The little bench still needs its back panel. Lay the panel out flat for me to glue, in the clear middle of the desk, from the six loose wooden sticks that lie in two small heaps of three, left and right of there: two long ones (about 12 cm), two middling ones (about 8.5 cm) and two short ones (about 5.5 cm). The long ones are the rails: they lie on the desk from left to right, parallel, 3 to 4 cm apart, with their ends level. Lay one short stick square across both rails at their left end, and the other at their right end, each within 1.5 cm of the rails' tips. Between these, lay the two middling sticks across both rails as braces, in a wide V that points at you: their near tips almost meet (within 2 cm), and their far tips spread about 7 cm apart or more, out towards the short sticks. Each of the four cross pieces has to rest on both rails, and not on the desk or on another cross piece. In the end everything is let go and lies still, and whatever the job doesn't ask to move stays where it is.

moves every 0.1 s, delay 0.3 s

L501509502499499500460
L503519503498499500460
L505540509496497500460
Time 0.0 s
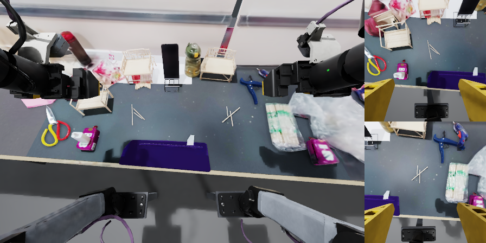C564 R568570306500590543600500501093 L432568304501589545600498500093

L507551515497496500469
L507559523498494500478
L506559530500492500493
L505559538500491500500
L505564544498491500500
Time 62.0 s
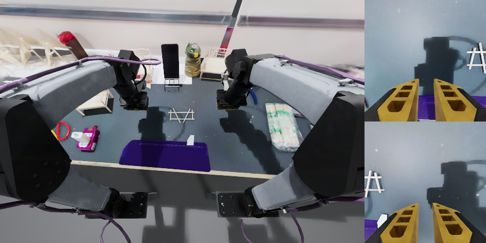C564 R544622326498599515600502501017 L456622324502599516600498499018

hold
hold
hold
hold
hold
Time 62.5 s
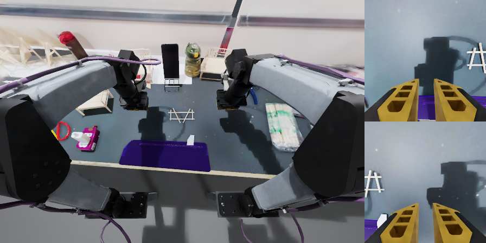C564 R544622326498599515600502502017 L456622324502599516600498499018

hold
hold
hold
hold
hold
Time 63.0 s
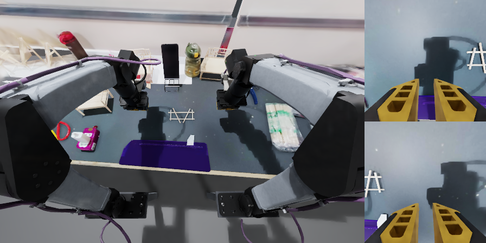C564 R544622326498599515600502502017 L456622324502599516600498499018

hold
hold
hold
hold
hold
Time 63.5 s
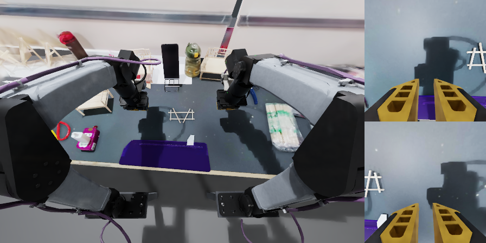C564 R544622326498599515600502502017 L456622324502599516600498499018

done
